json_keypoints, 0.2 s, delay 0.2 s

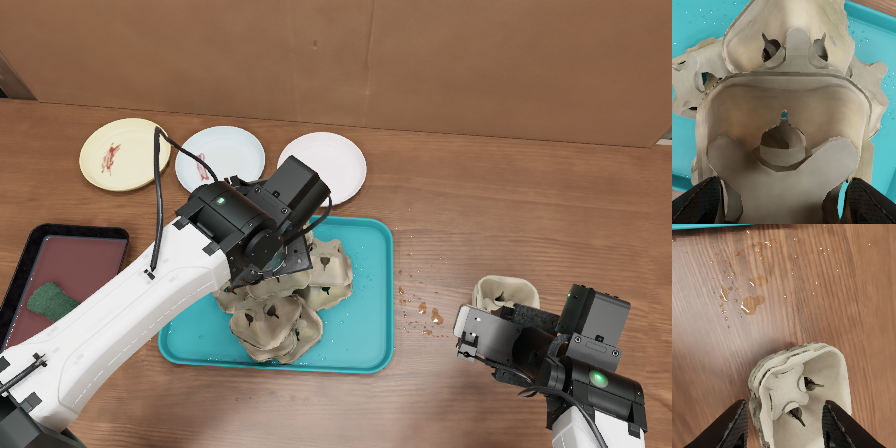R 270 -273 158, 54 19 -82, 84 -21 50, 37. L 332 58 206, 32 3 -95, 31 -95 8, 62. Camera 51 -42 847, 47 2 -88, 7 -100 2
{"right": {"points": [205.3, -295.4, 256.3, 246.2, -266.5, 143.6, 293.8, -278.6, 172.1]}, "left": {"points": [294.1, 55.0, 319.6, 345.1, 19.6, 209.1, 319.8, 96.9, 202.8]}}

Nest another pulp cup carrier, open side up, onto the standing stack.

{"right": {"points": [201.7, -263.2, 276.1, 247.8, -192.8, 185.8, 294.9, -215.1, 211.0]}, "left": {"points": [255.7, 90.2, 342.2, 307.1, 31.6, 248.7, 297.0, 66.4, 230.2]}}
